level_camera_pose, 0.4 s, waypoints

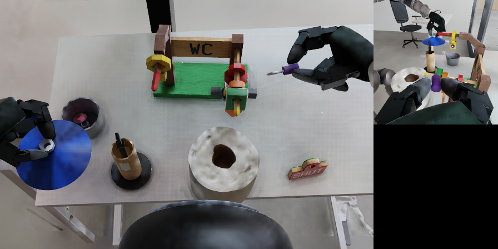R 154 564 386, -94 25 -22, -23 1 97, 12, tips -13 77 129, -13 98 127, -50 44 61. L -249 616 282, 68 71 -18, 24 2 97, 21, tips 26 72 120, 30 100 126, 53 42 46. Camera 766, -3 89 46, 100 3 0
R538641346406525478477501597012t500500500i500500500m500500500 L438654320568571482524502597021t500500500i500500500m500500500

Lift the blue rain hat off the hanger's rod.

R538641346406526477476501597000 L433669318569572490513502599000
